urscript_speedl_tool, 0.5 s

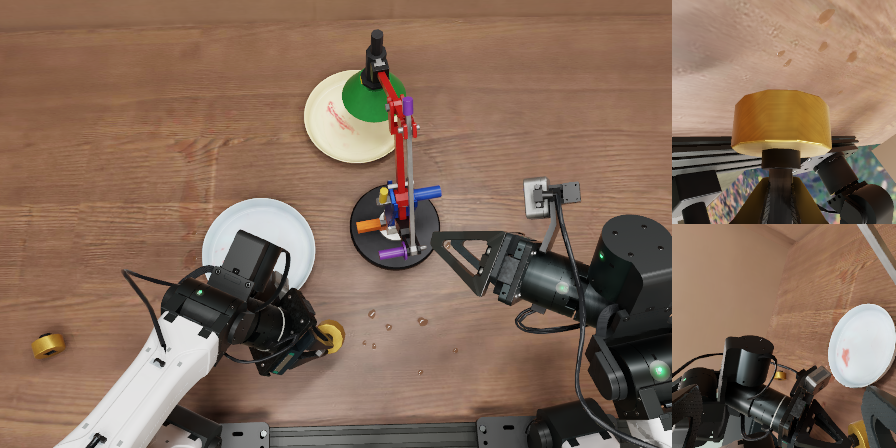R 118 609 186, -85 29 45, 43 86 26, 78. L -29 804 97, 65 75 -13, 64 -45 62, 10. Camera 917, -1 95 32, 100 1 0

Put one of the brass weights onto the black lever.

speedl(in_tool([-0.011, -0.013, 0.037, 0.06, 0.00, 0.15]), a=5) # right
rq_move(44) # right
speedl(in_tool([0.012, 0.084, -0.052, -0.18, 0.30, 1.31]), a=5) # left
rq_move(255) # left
